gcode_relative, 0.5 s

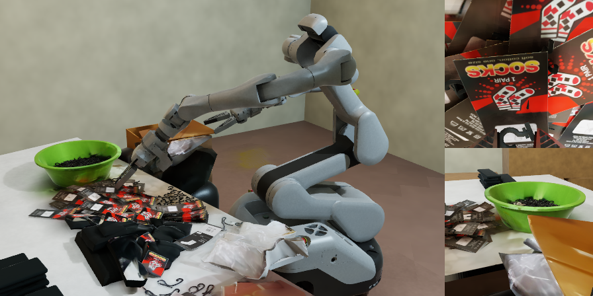R 345 -256 170, 94 1 -35, 1 -100 1, 119. L 792 2 79, 65 -20 -74, 30 96 0, 29. Camera 1026 1745 842, -32 -88 -34, -94 34 0

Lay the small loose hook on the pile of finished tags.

T2 G91 G1 X-0.3 Y0.5 Z0.3 A0.0 B0.0 C0.0 S26.9
